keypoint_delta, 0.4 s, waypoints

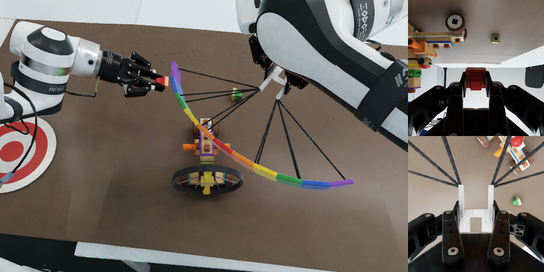R 143 503 406, 5 100 4, -76 2 65, 44. L -122 683 551, 87 49 1, -1 -1 100, 31. Camera 859, -1 87 49, 100 1 0

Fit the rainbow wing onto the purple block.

R428522472451498488502496418 L500500500500500470500500530
